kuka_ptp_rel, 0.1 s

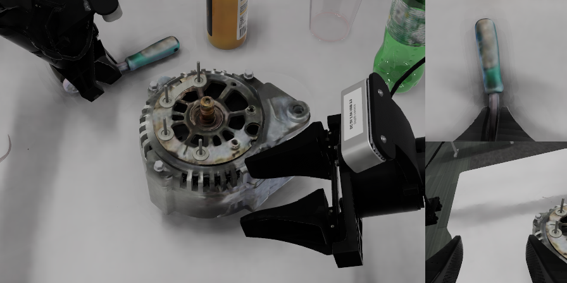R joints 14 99 -50 83 65 -117, 274 -33 195, 0 94 -33, 98 -7 -20, 54. L joints -6 141 -118 -31 53 74, 542 144 21, 22 -45 -87, -90 -43 -1, 8. Camera 3 -2 703, 54 2 -84, 2 -100 -1

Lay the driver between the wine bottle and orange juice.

R: GRIP(55.3)
L: PTP_REL {A1 0.02, A2 0.23, A3 -0.30, A4 -0.06, A5 0.35, A6 0.34}
L: GRIP(33.7)
